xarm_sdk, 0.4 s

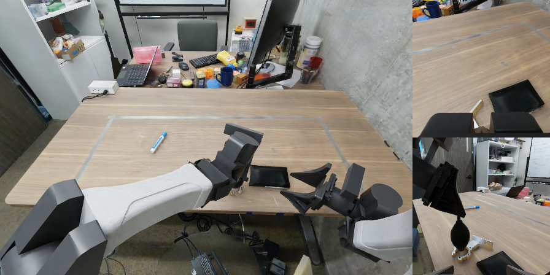R 331 -229 112, 60 80 0, 80 -60 0, 74. L 379 -79 134, 77 -36 -53, -42 -91 0, 0. Camera 27 13 633, 69 2 -72, 2 -100 0
right.set_servo_cartesian([331.5, -229.4, 112.2, 46.9, -89.9, -173.5])
right.set_gripper_position(850)
left.set_servo_cartesian([379.4, -79.4, 134.3, 179.5, -57.9, -24.4])
left.set_gripper_position(0)

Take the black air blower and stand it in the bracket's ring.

right.set_servo_cartesian([331.6, -229.5, 112.0, 49.2, -89.9, -175.8])
left.set_servo_cartesian([380.5, -79.6, 115.1, 180.0, -57.2, -24.7])
